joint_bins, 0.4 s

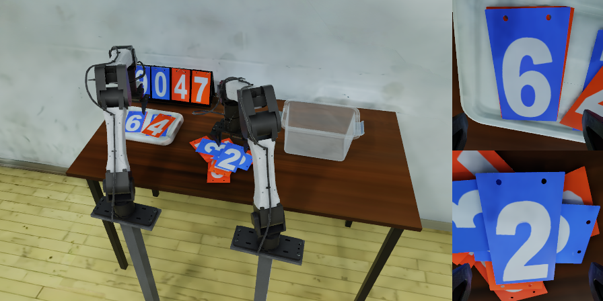R joints 31 115 91 -67 0 36, 323 -39 73, -1 -1 -100, -10 -99 1, 98. L joints 20 134 123 -80 -5 7, 417 399 82, -5 8 -100, 22 -97 -9, 97. Camera -619 -273 943, 71 19 -68, 26 -97 0

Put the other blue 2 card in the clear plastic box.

125 128 115 146 120 125 255 128 128 128 128 128 128 252
